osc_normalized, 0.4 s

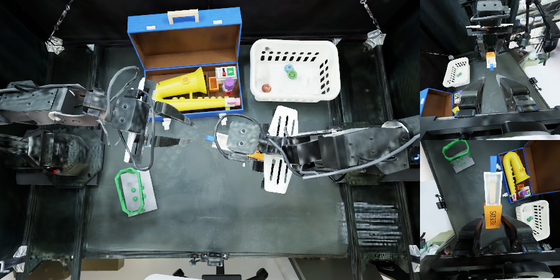R -36 -88 318, 18 38 -91, 97 -20 11, 35. L -9 49 371, -12 -89 -43, -97 19 -12, 25. Camera -136 -5 860, 22 2 -98, -1 -100 -2

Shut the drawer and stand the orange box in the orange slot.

[-0.001, -0.001, 0.002, 0.000, 0.000, 0.000, 1.00, -0.039, -0.086, -0.006, -0.036, 0.091, -0.017, 0.20]
